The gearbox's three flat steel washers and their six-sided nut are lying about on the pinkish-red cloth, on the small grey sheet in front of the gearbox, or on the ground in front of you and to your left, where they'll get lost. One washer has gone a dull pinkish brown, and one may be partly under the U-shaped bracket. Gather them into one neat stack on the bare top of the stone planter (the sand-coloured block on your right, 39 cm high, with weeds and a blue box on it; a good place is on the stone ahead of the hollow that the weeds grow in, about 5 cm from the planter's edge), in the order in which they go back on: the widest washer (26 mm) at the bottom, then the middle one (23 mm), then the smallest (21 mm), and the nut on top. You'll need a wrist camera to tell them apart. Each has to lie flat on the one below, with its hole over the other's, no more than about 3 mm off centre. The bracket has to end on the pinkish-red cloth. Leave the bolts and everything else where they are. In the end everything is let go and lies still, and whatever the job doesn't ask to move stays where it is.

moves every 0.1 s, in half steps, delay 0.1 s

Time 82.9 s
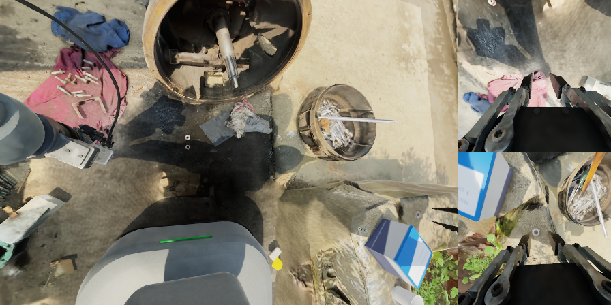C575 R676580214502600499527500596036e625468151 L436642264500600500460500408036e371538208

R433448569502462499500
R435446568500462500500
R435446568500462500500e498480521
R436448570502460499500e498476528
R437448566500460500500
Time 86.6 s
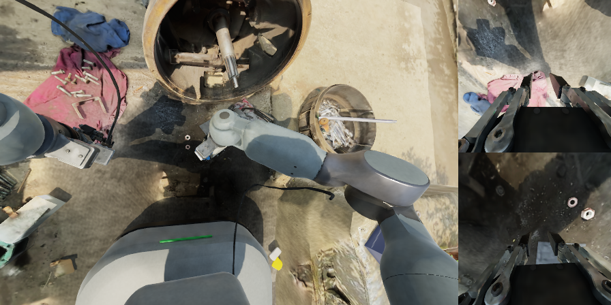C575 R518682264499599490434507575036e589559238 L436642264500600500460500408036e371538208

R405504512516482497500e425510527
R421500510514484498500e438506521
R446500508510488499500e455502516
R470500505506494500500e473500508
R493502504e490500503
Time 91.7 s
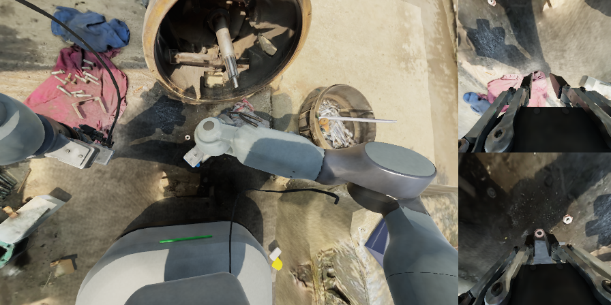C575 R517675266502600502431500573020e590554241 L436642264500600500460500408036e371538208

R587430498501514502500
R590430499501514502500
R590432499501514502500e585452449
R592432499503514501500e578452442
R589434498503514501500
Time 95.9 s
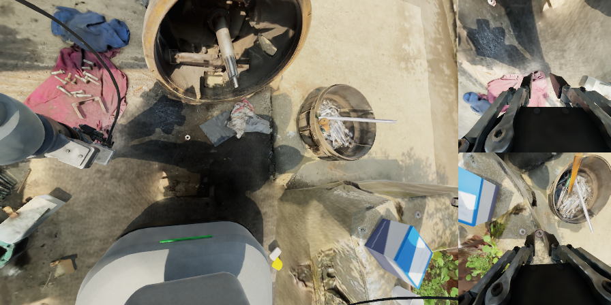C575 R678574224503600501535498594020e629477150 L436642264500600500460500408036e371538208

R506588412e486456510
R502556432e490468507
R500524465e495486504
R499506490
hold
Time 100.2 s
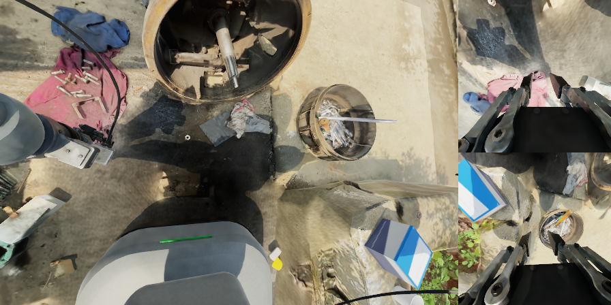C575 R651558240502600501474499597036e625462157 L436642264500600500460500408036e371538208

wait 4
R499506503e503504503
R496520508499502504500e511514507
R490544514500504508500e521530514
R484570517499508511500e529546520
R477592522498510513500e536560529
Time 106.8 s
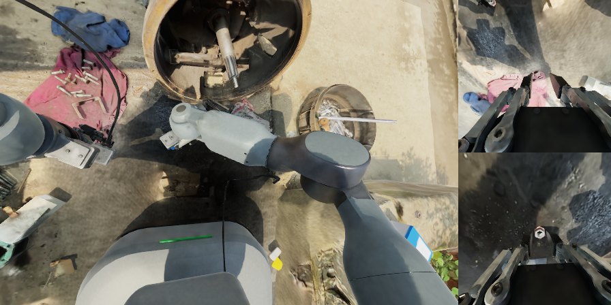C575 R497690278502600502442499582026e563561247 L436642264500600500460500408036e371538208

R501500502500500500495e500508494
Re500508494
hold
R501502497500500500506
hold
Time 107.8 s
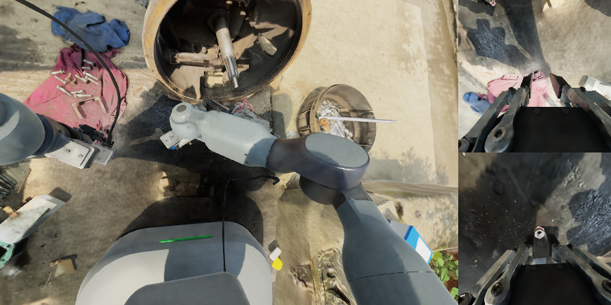C575 R498690278502600502442499582021e565561246 L436642264500600500460500408036e371538208

R529454497500504500500
R557428495500508500500
R583424491500510500500
R581428483501510502500
R584432480501510502500
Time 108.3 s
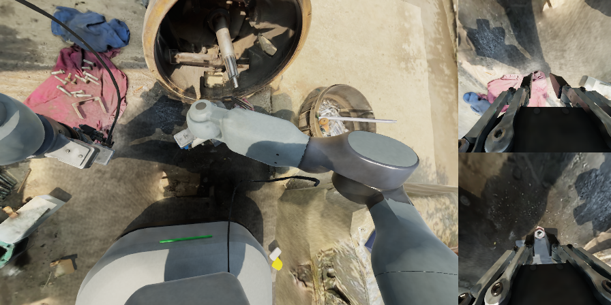C575 R512678277503600502448500585021e581554246 L436642264500600500460500408036e371538208

R585432482501510502500
R585432484501510504500e600458459
R588432485501510502500e596458452
R590432485501510502500
R585432484501510502500
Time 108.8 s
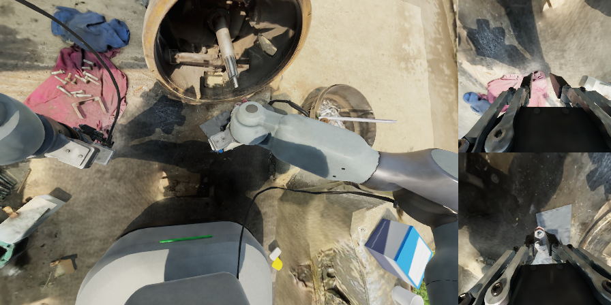C575 R537662273503600501457500590021e606543237 L436642264500600500460500408036e371538208

R590432487501512502500
R588434485501512502500
R590434485501512502500
R590434485501510502500
R591434484502512499500
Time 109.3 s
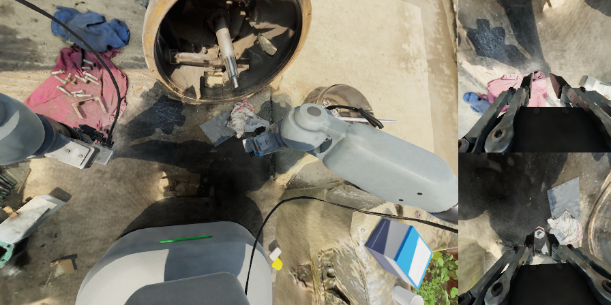C575 R561646268503600501467500594021e625529221 L436642264500600500460500408036e371538208

R591434482502512499500
R588434479501512502500
R590432480503514501500
R592434478502514499500
R591434476502514499500
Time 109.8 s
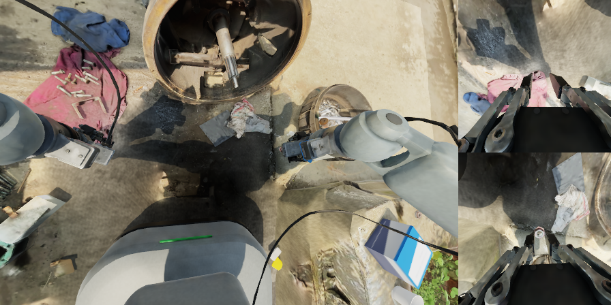C575 R585631262503600501478500598021e636514201 L436642264500600500460500408036e371538208

R591434476502514499500
R591434476502514499500
R590434474501516502500
R590436472501516502500
R594436473502516499500
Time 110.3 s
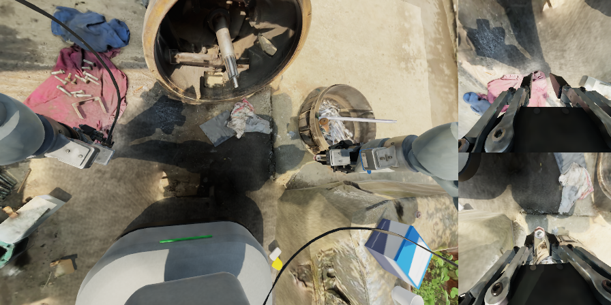C575 R608615255502600500491500600021e639502180 L436642264500600500460500408036e371538208

R594436471501516497500
R596434470502518499500
R596434470502518499500
R597436468502518499500
R592436467502518499500
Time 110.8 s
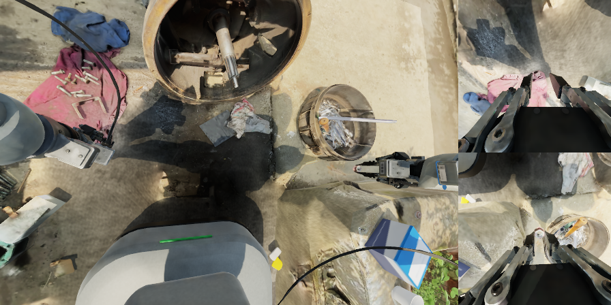C575 R631599246502600499505500600021e636495162 L436642264500600500460500408036e371538208

R596436464501518497500
R596434464502518499500e484468463
R593436463502520499500e484462469
R598436459501520497500
R596436458501518497500
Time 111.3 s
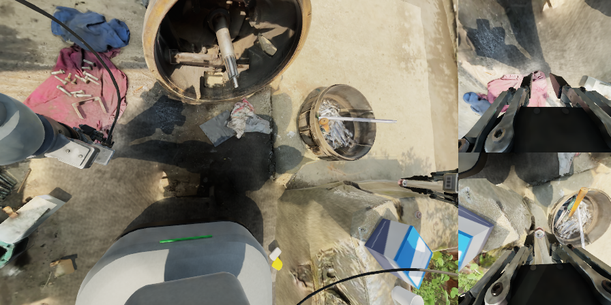C575 R653583236502600499520500598021e632488152 L436642264500600500460500408036e371538208

R596436458502520499500
R595434460502520499500e489462497
R596434458502520499500e492454507
R563460472499512498500
R526486490
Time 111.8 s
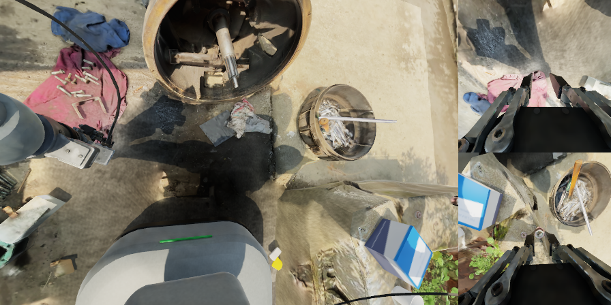C575 R674569226502600500534500594021e630482149 L436642264500600500460500408036e371538208

hold
R499500504
hold
hold
hold
hold
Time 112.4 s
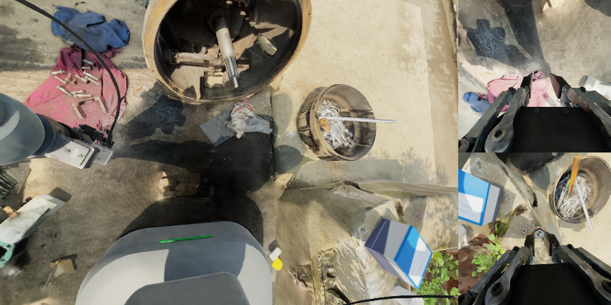C575 R677568225503600499536500593021e630481150 L436642264500600500460500408036e371538208

hold
R501512496e497494499
R507538481e494480500
R512568457497498499500e490464501
R513586435e487454504
R508584424e486452510
R506568425496502501500e486456510
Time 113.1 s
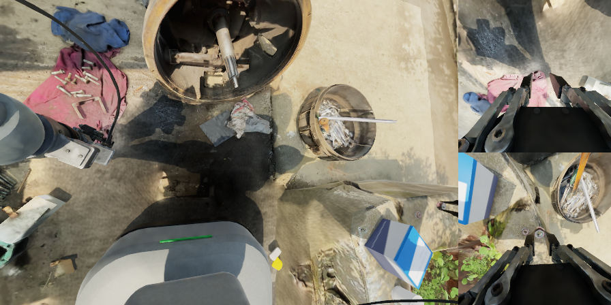C575 R679581219503600501534498594021e628475151 L436642264500600500460500408036e371538208

R503542443e490470509
R499518469e495486504
R499504490
hold
hold
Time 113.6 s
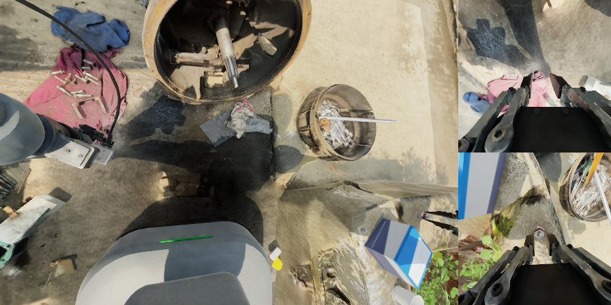C575 R680588210503600499535500594021e627470152 L436642264500600500460500408036e371538208

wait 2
R499506498
R499512498
R499510498
R499508498
R500506500
R500504500
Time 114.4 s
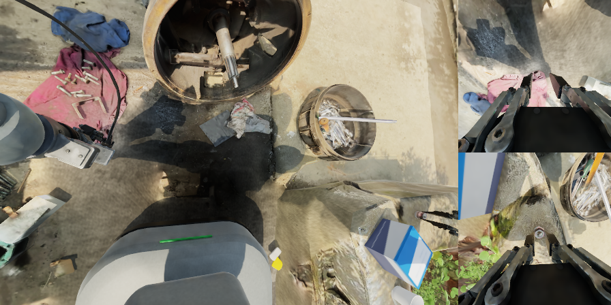C575 R680589210503600499535500594021e627470152 L436642264500600500460500408036e371538208

hold
hold
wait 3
R500502500500500500514
R500502500500500500510
R500500500500500500507
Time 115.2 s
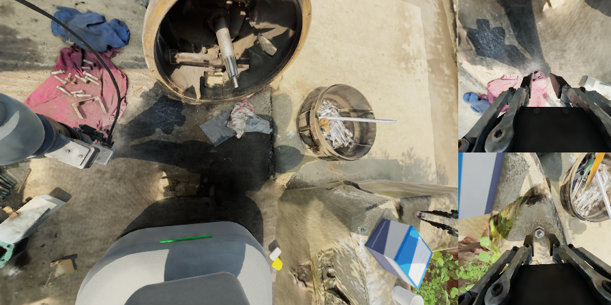C575 R680590210503600499535500594026e627470153 L436642264500600500460500408036e371538208

hold
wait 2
R500498500500500500506
R500496500500500500506
R500484500500500500505
R501472502
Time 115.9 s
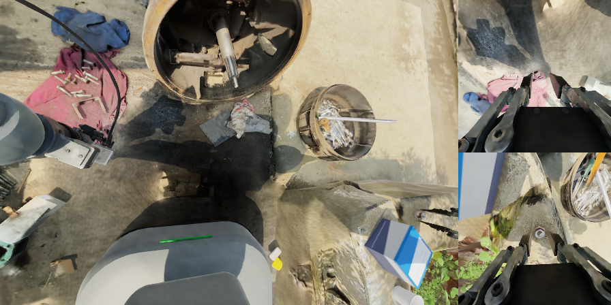C575 R679590210503600499535500594035e627470153 L436642264500600500460500408036e371538208

R505452509
R505438515
R515432527
R519436534
R512462526
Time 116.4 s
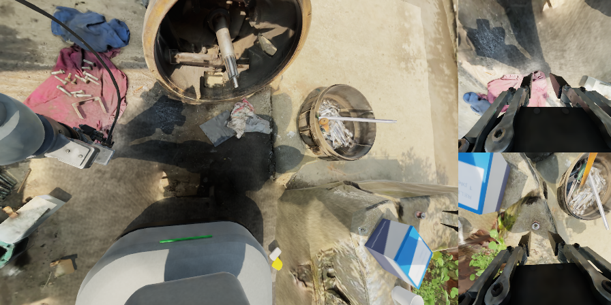C575 R681577213503600499535500594036e626468151 L436642264500600500460500408036e371538208

R504488511
hold
hold
hold
hold
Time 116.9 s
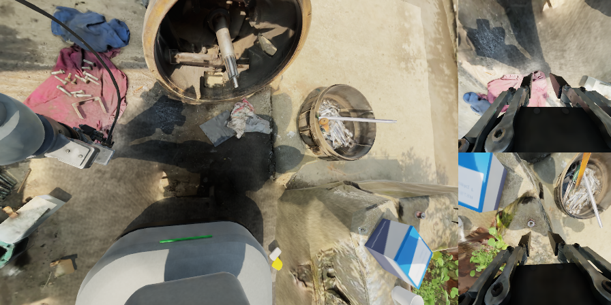C575 R682574215503600499535500594036e626468152 L436642264500600500460500408036e371538208

hold
hold
hold
hold
hold
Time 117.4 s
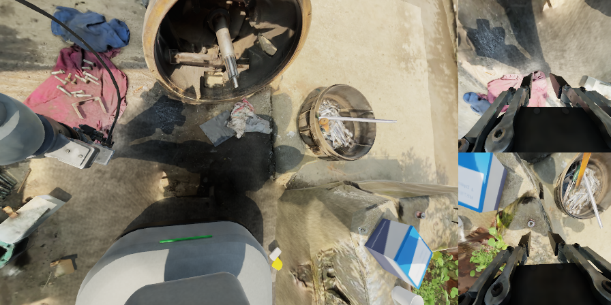C575 R682574215503600499535500594036e626468152 L436642264500600500460500408036e371538208

hold
hold
hold
hold
hold
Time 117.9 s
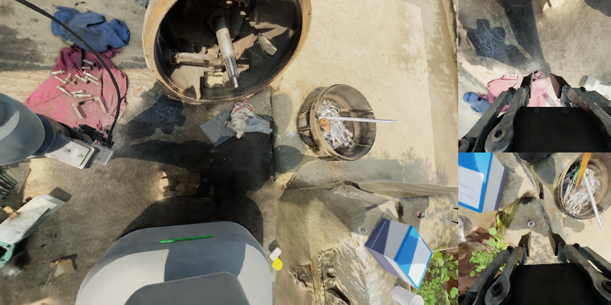C575 R682574215503600499535500594036e626468152 L436642264500600500460500408036e371538208

done
